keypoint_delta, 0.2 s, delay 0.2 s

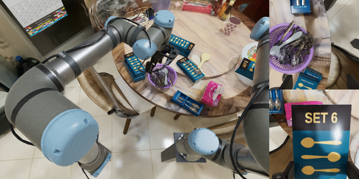R 612 623 429, 0 100 0, 60 0 80, 83. L 104 675 493, 0 100 0, -63 0 -78, 88. Camera 933, -1 88 47, 100 1 0

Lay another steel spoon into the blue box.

R495502502502501503497501496 L487489506504501505498500498
